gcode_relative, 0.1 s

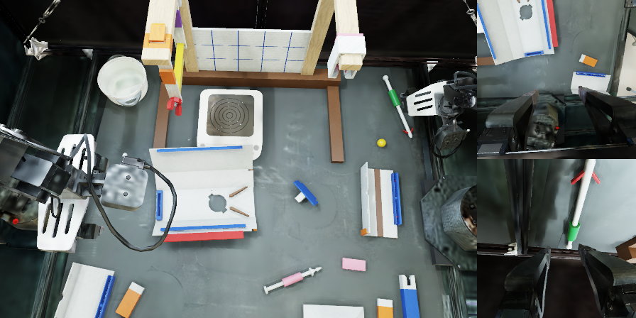R 300 -374 52, 48 13 -87, -28 96 -1, 37. L -60 240 279, -1 -15 -99, -100 0 1, 57. Camera -183 23 836, 36 2 -93, 5 -100 0

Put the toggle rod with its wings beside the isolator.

T1 G91 G1 X0.0 Y0.0 Z0.0 A0.0 B0.0 C0.0 S36.1
T2 G91 G1 X0.0 Y0.0 Z0.0 A0.0 B0.0 C0.0 S58.3
